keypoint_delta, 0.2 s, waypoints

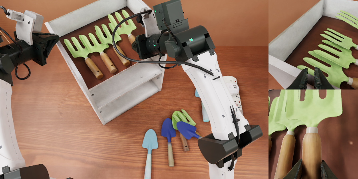R -7 501 438, -57 65 51, 80 29 52, 21. L -257 448 428, 50 39 78, 84 1 -54, 7. Camera 861, -3 87 49, 100 3 0

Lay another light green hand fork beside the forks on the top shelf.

R491515511521511511488499489 L499504502496503501504504496
